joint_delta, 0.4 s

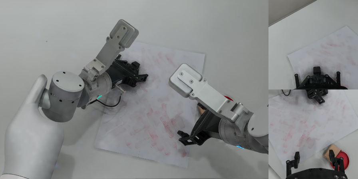R joints 54 35 -60 -92 41 65 13, 529 -63 69, 43 32 -85, 79 -59 17, 69. L joints -52 8 38 -37 -18 23 -29, 693 63 11, 63 -52 -58, -64 -77 0, 0. Camera 271 59 722, 45 1 -89, 1 -100 0

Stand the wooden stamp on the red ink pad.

R790429175744367316902501 L500499501502501503500500
